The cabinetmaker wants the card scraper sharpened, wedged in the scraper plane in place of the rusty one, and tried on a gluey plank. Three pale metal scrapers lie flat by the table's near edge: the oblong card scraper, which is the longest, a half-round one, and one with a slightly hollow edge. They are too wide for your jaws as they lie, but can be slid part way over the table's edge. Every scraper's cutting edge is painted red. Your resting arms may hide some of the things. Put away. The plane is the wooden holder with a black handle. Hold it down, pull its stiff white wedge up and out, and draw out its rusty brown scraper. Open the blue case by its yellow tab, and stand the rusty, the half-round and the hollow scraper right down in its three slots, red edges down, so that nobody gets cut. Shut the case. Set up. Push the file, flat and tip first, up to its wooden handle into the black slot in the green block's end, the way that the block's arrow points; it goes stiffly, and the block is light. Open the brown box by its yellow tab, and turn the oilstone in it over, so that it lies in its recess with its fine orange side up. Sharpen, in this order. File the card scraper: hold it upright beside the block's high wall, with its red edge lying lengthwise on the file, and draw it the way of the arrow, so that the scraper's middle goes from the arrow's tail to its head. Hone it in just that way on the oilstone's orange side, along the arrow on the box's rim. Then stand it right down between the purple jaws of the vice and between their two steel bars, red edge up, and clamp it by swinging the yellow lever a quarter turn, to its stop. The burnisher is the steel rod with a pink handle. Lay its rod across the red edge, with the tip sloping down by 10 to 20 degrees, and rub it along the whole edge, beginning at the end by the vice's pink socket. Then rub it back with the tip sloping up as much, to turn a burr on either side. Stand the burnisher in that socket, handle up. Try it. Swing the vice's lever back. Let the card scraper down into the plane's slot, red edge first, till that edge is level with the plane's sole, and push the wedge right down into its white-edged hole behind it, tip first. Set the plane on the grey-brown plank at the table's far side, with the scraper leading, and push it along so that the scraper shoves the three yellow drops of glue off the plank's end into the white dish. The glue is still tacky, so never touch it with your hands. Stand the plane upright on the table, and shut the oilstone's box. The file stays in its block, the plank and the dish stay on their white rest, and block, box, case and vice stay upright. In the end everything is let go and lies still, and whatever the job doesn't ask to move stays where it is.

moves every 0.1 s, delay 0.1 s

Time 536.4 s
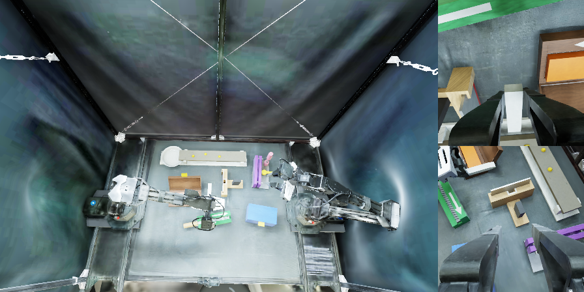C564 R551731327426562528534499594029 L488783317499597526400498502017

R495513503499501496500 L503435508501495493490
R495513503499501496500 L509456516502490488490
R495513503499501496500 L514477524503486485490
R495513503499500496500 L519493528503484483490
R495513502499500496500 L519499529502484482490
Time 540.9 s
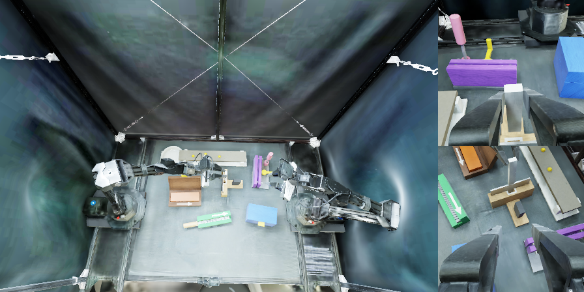C564 R551731327427562528535499594029 L510764342597525498498500400017

R495513503499500496500 L499509502
R495513503499501496500 L499509502
R495513503499501496500 L499509502
R495513504499501496500 L499509502
R495513503499501496500 L499507501
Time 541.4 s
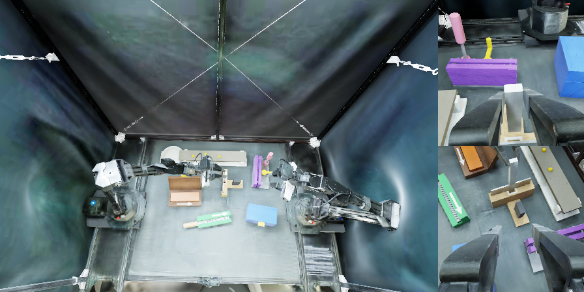C564 R551731327426562527534499594029 L510764342597526498498500400017

R495513503499501496500 L499504502
R495513503499501496500 L499503501
R495513502499500496500 L499503500
R495513502499500496500 L499503500
R495513502499500496500 L500502500
R495513503499500496500
R495513503499501496500
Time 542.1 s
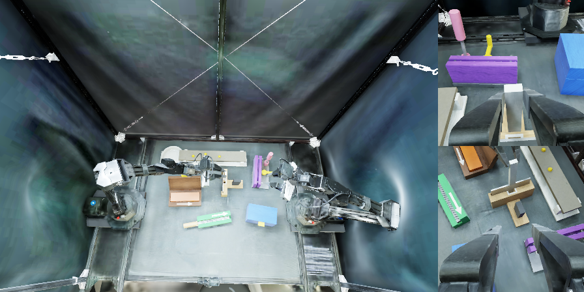C564 R551731327426562527534499594029 L510766342596526498498500400017

R495513503499501496500
R495513503499501496500
R495513503499500496500
R495513502499500496500
R495513503499501496500
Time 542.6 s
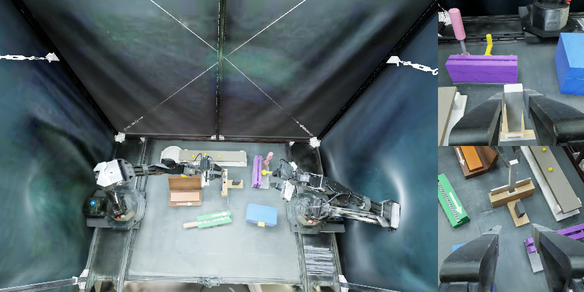C564 R551731327426562527534499594029 L510766342596527498498500400017

R495513503499501496500
R495513503499501496500
R495513503499500496500
R495513502499500496500
R495513503499501496500
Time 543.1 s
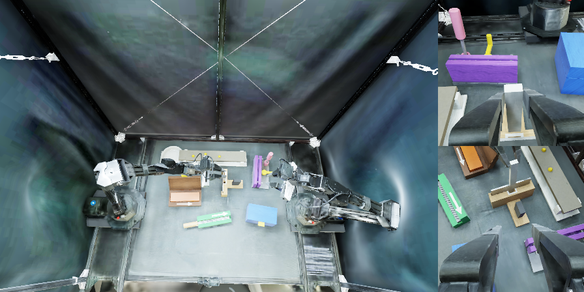C564 R551731327426562527534499594029 L510766342596527498498500400017

R495513503499501496500
R495513503499501496500
R495513503499501496500
R495513502499500496500
R495513502499500496500
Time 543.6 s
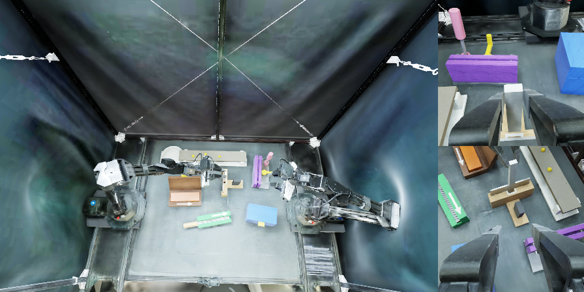C564 R551731327427562528535499594029 L510766342596527498498500400017

R495513502499500496500
R495513503499501496500
R495513503499501496500 L502505500
R495513502499500496500 L503509500501500499490
R495513502499500496500 L504510500
R495513502499500496500 L502509499
R495513503499500496500 L500509498
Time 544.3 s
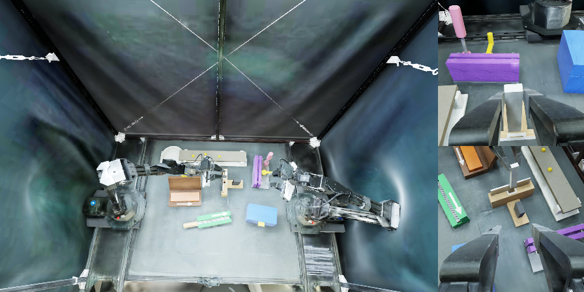C564 R551731327427562528534499594029 L511769343597526498498501400017

R495513503499501496500 L499508498
R495513503499501496500 L498510497
R495513503499501496500 L497510498
R495513502499500496500 L497509498
R495513502499500496500 L498505498
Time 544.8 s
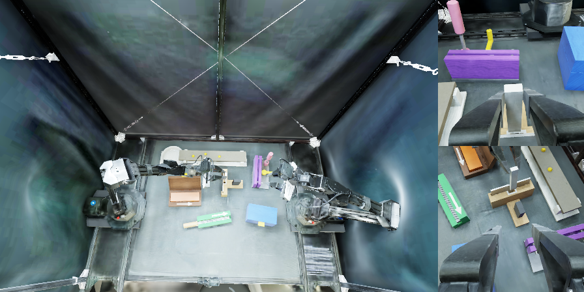C564 R551731327427562528534499594029 L511771343597525498498501400017

R495513503499500496500 L499503499
R495513503499501496500 L499503499
R495513503499501496500 L499503499
R495513503499501496500 L499502499
R495513503499500496500 L499502499
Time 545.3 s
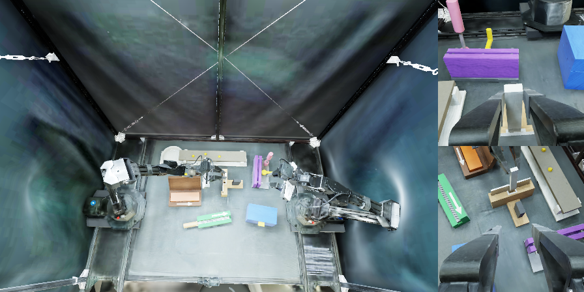C564 R551731327427562528534499594029 L510772343597525498498500400017

R495513502499500496500 L499502499
R495513503499501496500 L499502499
R495513503499501496500
R495513503499501496500
R495513503499501496500
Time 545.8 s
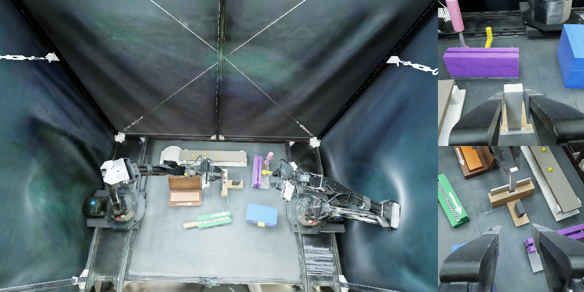C564 R551731327427562528534499594029 L510772343597526498498501400017

R495513503499500496500
R495513502499500496500
R495513503499501496500
R495513503499501496500
R495513503499501496500
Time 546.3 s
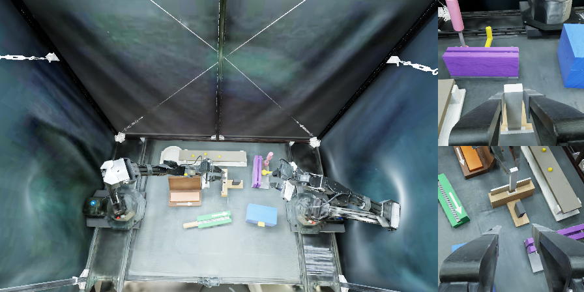C564 R551731327427562528534499594029 L510773343597526498498500400017

R495513502499500496500
R495513502499500496500
R495513502499500496500 L500501500
R495513503499501496500 L500502499
R495513503499501496500 L500504500499500500490
R495513503499500496500 L500507499499501501490
R495513502499500496500 L500504500
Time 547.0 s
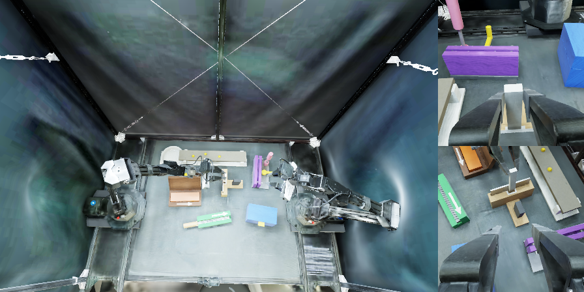C564 R551731327427562528534499594029 L510774343596526498498500400017

R495513503499501496500 L500505500
R495513503499501496500 L500505501499500501490
R495513503499501496500 L500507501
R495513502499500496500 L500508500498499502490
R495513502499500496500 L500505500
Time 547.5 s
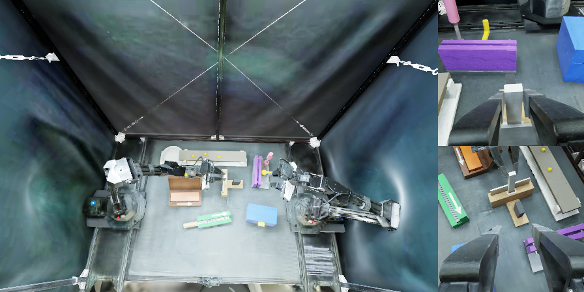C564 R551731327427562528534499594029 L510777342596528497497499400017

R495513503499501496500 L500503500
R495513503499501496500
R495513502499500496500
R495513502499500496500
R495513502499500496500
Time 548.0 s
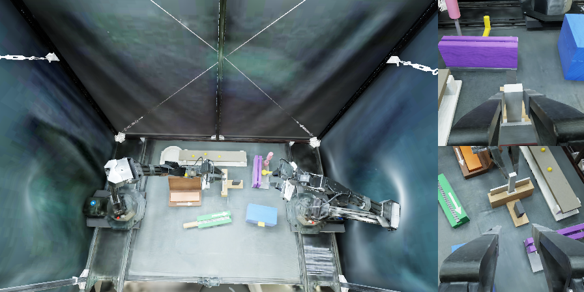C564 R551731327427562528535499594029 L510778343596529498498499400017

R495513503499500496500
R495513503499501496500
R495513503499501496500
R495513503499501496500
R495513502499500496500
R495513502499500496500
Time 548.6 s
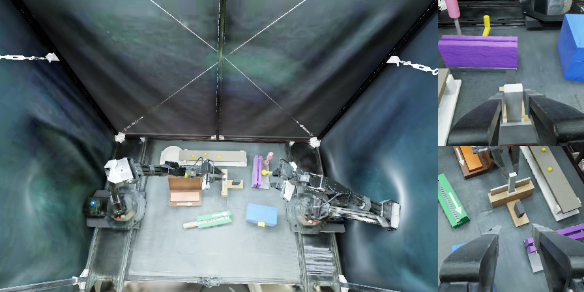C564 R551731327427562528534499594029 L510778342596529498498498400017

R495513503499501496500
R495513503499501496500
R495513503499500496500 L500506500501501499490
R495513502499500496500 L499512500
R495513503499500496500 L499511500
R495513503499501496500 L499511501501499499490
R495513503499501496500 L498511501
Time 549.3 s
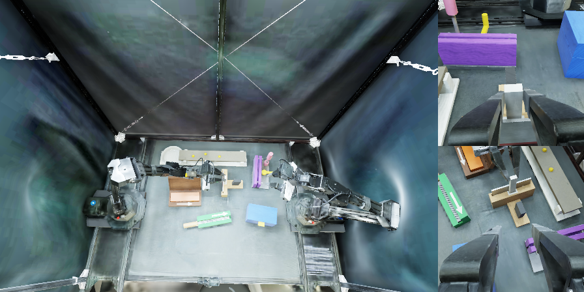C564 R551731327426562527534499594029 L510781342596528497497499400017

R495513504499501496500 L499511500501500498490
R495513503499501496500 L499507500
R495513503499501496500 L499508500
R495513503499501496500 L498510500
R495513502499500496500 L498512500
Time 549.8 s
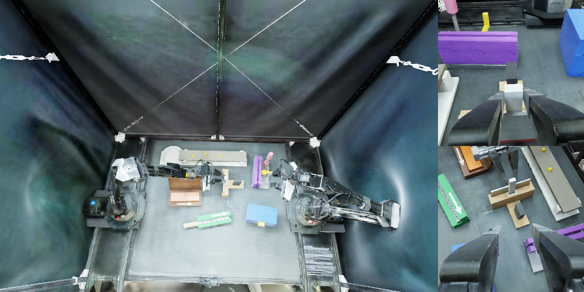C564 R551731327427562528535499594029 L510783342597525498498499400017

R495513502499500496500 L497514500
R495513503499500496500 L497513500501500501490
R495513503499501496500 L497511501
R495513503499501496500 L497509501
R495513503499501496500 L497507501
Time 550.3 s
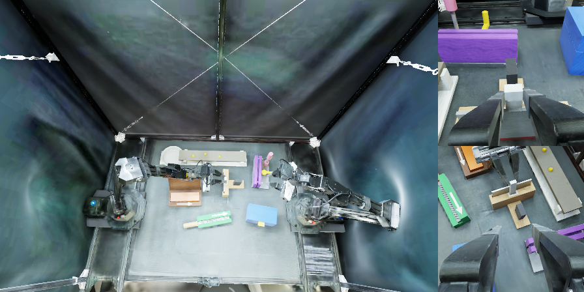C564 R551731327426562527534499594029 L511785342597524498498500400017

R495513502499500496500 L497507501
R495513502499500496500 L497507501
R495513503499500496500 L497507501
R495513503499501496500 L497507501
R495513503499501496500 L497507501
R495513503499501496500 L497506500
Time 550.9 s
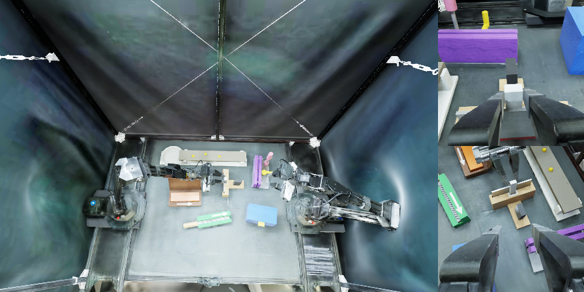C564 R551731327426562527534499594029 L511785342597524498498500400017

R495513503499500496500 L497506501
R495513502499500496500 L497506501
R495513503499501496500 L497506501
R495513503499501496500 L497506500
R495513503499501496500 L497506501
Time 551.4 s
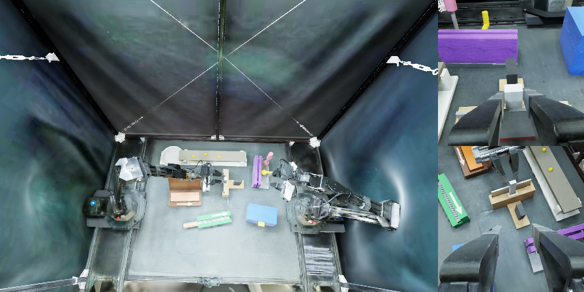C564 R551731327426562528534499594029 L511785342597524498498500400017

R495513503499500496500 L497506501
R495513502499500496500 L497506501
R495513503499501496500 L497506501
R495513503499501496500 L497506500
R495513503499501496500 L497506500
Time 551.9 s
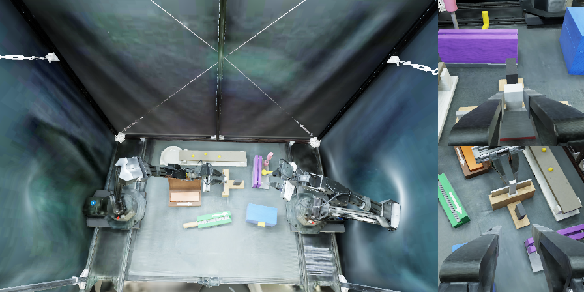C564 R551731327426562528534499594029 L511785342597524498498500400017

R495513502499500496500 L497506500
R495513502499500496500 L497506500
R495513503499500496510 L497506500500500501524
R495513503499501496510 L498505500500500501524
R495513503499501496507 L498504500500500501519
R495513503499501496500 L501496501
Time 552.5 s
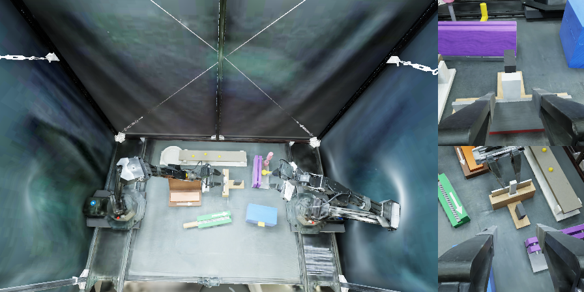C564 R551731327426562527534499594038 L510788342597526497497500400038

R495513503499500496500 L501496501
R495513502499500496500 L501496502
R495513503499501496500 L501496502
R495513503499501496500 L500497501
R495513503499501496500 L500497501
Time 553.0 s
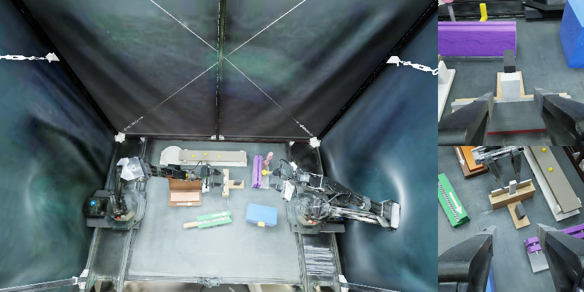C564 R551731327426562528534499594039 L510788342597526497497500400040

R488526506499498496500 L497487502
R482539510499496495500 L493477502
R480546514498496494500 L491469503
R480549516497496494500 L490464507502497499500
R479550515497495495500 L489461512504494500500
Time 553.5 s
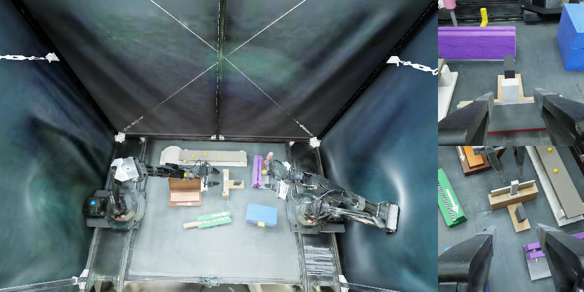C564 R546738329426563524528497596039 L507783342596527497497500400040

R482547513496496495500 L491463513505493500500
R484544511496497495500 L489462515505491501500
R485543510496497496500 L486461517505488503500
R486544510496497496500 L485459518507487504500
R487542510496498495500 L482460514505488504500
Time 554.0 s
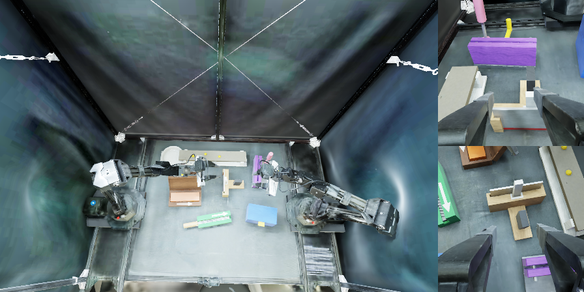C564 R538751334425564517519496598039 L502769349594530512510508401040

R489541509496498495500 L478462509503488505500
R489540508496498495500 L475461508502488505500
R494532506496499496500 L482471504502492503500
R495532506496499496500 L480475500500493503500
R494534506497499496500 L475475498499493504500
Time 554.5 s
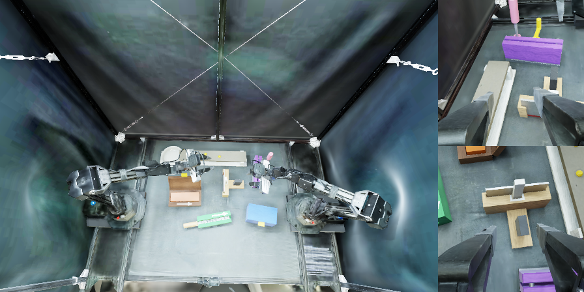C564 R533761337425565512513497599039 L492756354588537529526515404040

R493537507496499495500 L470470496498492505500
R496531504496499495500 L478477496499494503500
R496531504496499495500 L477481493497495503500
R493533505497498496500 L472482490496496504500
R491535507497498496500 L467479487495495505500
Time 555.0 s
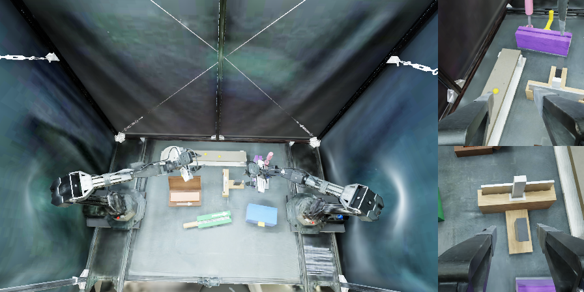C564 R529770340426567508508498600039 L481747353582543537534515407040

R494528506497499497500 L476486489495496503500
R493528506497499497500 L477488486495498503500
R491531507497498496500 L473489483494499504500
R489536508497497496500 L467487480493499505500
R493529506497498496500 L476491485495499504500
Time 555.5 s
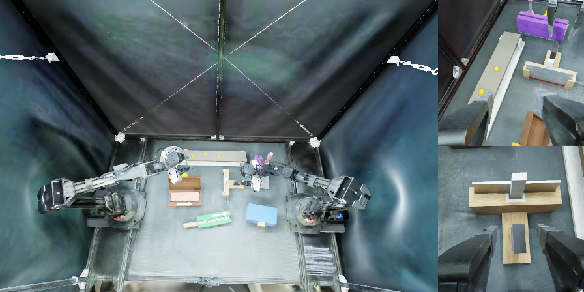C564 R525779343427568504502497600039 L467741347577551538537511408040

R498520503497500497500 L477493483495500504500
R501514500497501497500 L475495479495502504500
R502512498497500497500 L471493476494502504500
R502511498498500497500 L478496481495502504500
R503511498498500497500 L482498484496502504500
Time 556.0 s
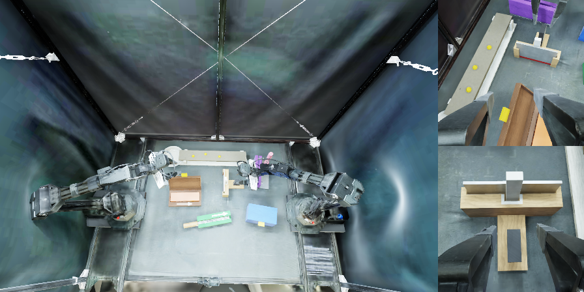C564 R523783344427568502501498600039 L455737339574558533536506407040

R503512498498500497500 L484500485496503504500
R503511498498500497500 L486500486496503503500
R503511499498500497500 L489500488497502502500
R503512498498500497500 L491500491497501502500
R503511499498500497500 L494501492498501502500
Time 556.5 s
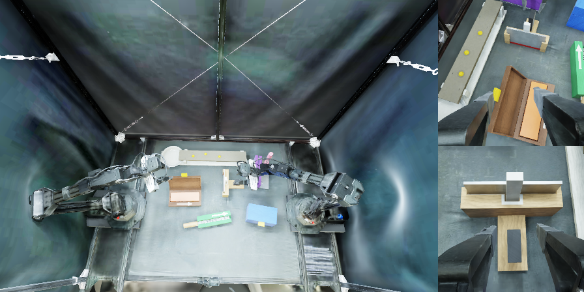C564 R523783344427568502501498600039 L447736333573563528533503406040

R503511498498500497500 L495501494498501502500
R503511498498501497500 L496501494498501502500
R503511498498500497500 L496501494498501502500
R503511498498500497500 L496500495
R503512497498500497500 L498500495
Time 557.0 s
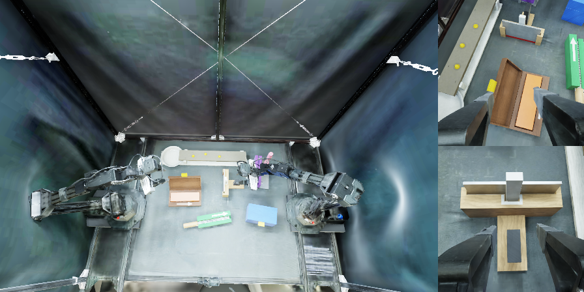C564 R523783344427568502501498600039 L444736330572564525532502405040

R503511498498500497500 L501501498
R503512498498500497500 L502502499
R503512498498500497500 L503502500
R503511498498500497500 L503501500
R503511498498500497500 L503502501
